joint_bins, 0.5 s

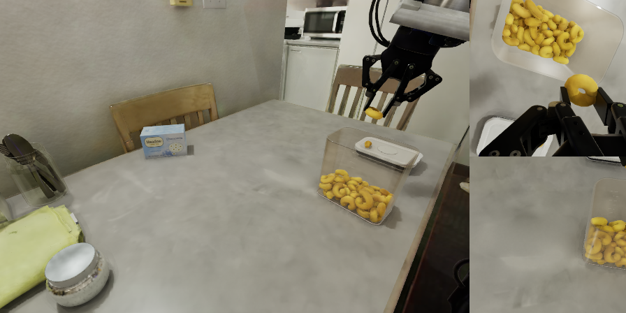R joints -14 -10 0 -148 16 149 45, 466 -102 207, 21 9 -97, 94 25 23, 32. Camera 350 437 374, 60 -61 -51, -72 -70 -2

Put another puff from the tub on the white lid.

118 145 119 150 114 116 137 93
